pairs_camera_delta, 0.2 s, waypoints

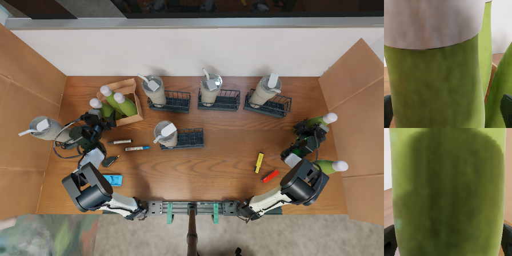R 617 -15 884, 67 -66 34, 74 65 -19, 90. L -436 -85 873, 15 -88 45, 99 16 -2, 90. Camera 981, 0 -27 -96

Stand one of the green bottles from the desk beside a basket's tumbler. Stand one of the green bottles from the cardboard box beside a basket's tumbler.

R: position x=+1 y=+0 z=+4 rotation rx=-0.3 ry=-0.2 rz=+0.1 grip=-40 | L: position x=-5 y=+3 z=+17 rotation rx=-1.6 ry=+1.3 rz=-2.5 grip=-40
